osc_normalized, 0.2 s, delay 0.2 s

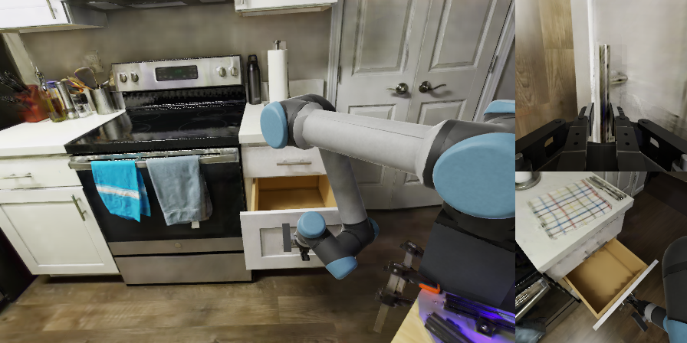R 446 18 -357, 40 -38 -83, 60 -57 56, 19. Camera -9 607 355, 67 -58 -46, -67 -74 -6

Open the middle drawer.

[-0.040, 0.035, -0.001, 0.008, 0.009, 0.000, 0.55]
